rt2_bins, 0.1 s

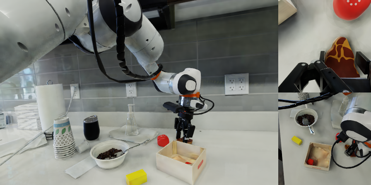R 665 -169 14, -13 16 -98, 76 65 1, 54. Camera -17 -312 333, 88 46 -11, 46 -89 -7

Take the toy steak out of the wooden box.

0 128 128 128 128 128 128 212
